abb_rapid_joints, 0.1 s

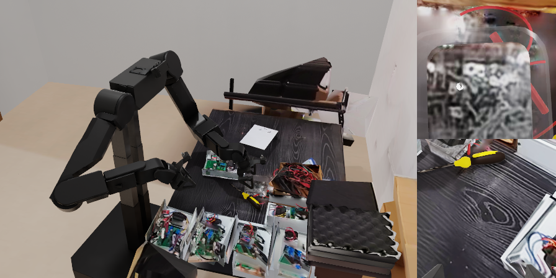R joints 1 59 26 -131 -49 -2 41, 417 -184 238, 55 56 -62, 71 -70 0, 49. L joints 23 -10 -42 82 17 50 -70, 587 123 62, 44 9 -89, 19 -98 -1, 99. Torso joints 40. Base. Camera 933 -1241 1244, -32 76 -56, 92 38 0
T_ROB_R: MoveAbsJ [1.4,58.9,25.9,-131.5,-49.3,-2.2,41.0], vmax, fine, tool0;
T_ROB_R: g_MoveTo 49.3;
T_ROB_L: MoveAbsJ [23.4,-9.5,-41.8,82.2,17.0,50.1,-69.7], vmax, fine, tool0;
T_ROB_L: g_MoveTo 98.8;
Set_torso [40.0];
Set_base [0.0,0.0,0.0];

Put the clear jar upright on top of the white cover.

T_ROB_R: g_MoveTo 50.3;
T_ROB_L: MoveAbsJ [23.4,-9.2,-41.5,81.1,17.7,49.5,-68.4], vmax, fine, tool0;
T_ROB_L: g_MoveTo 100.0;
